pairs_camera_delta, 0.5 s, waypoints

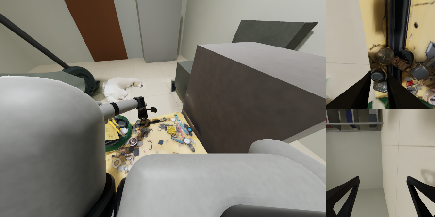R 507 751 320, 1 78 -62, 0 62 78, 89. L -157 85 750, -1 69 73, 22 71 -67, 27. Base. Camera 629, 1 -70 -71

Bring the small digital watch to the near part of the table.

R: position x=+0 y=+0 z=+0 | L: position x=+3 y=-1 z=-10 rotation rx=-0.2 ry=+0.1 rz=+0.0 grip=-6
